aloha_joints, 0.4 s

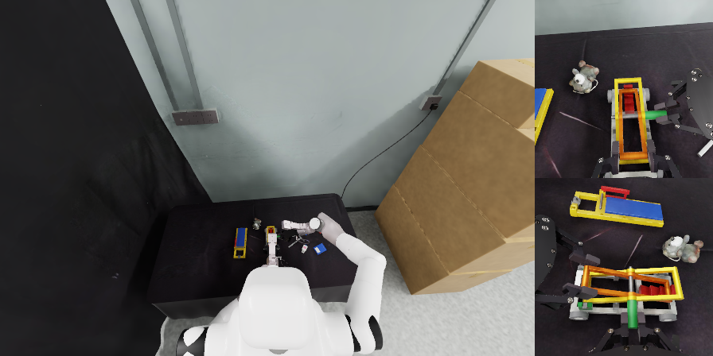R joints 67 34 -95 -57 43 -13 44, 509 -72 48, 14 77 -62, 99 -4 17, 11. L joints -11 7 53 -97 -39 27 59, 452 -17 63, 84 -4 -55, -4 -100 1, 33. Camera -58 14 1181, 67 -3 -74, -7 -100 -3
[-0.192, 0.122, 0.921, -1.693, -0.685, 0.470, 1.026, 0.47, 1.161, 0.596, -1.664, -0.991, 0.755, -0.222, 0.774, 0.16]

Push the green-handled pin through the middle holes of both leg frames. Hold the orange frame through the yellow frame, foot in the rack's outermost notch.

[-0.191, 0.122, 0.922, -1.696, -0.685, 0.471, 1.026, 0.68, 1.161, 0.593, -1.664, -0.993, 0.755, -0.222, 0.771, 0.00]
